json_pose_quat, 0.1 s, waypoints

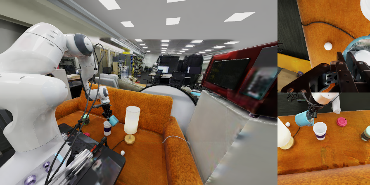R 428 54 253, -26 -45 -85, 95 4 -31, 11. Camera -65 -427 817, 87 33 -35, 39 -92 10
{"arm": {"position": [0.428, 0.054, 0.253], "rotation": [0.056, 0.641, 0.718, -0.267], "gripper": 0.011}}

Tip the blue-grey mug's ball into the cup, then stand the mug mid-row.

{"arm": {"position": [0.424, 0.052, 0.257], "rotation": [0.047, 0.635, 0.723, -0.270], "gripper": 0.000}}
